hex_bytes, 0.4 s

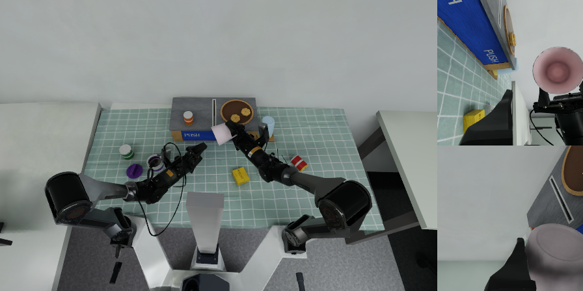R 61 698 497, -53 20 82, 26 96 -7, 60. L -54 729 416, 68 13 72, 22 -98 -2, 86. Camera 914, 1 85 52, 100 -2 0

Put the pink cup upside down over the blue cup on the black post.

9EF7E98D584985747ECFF8F67138109AF82598E43C
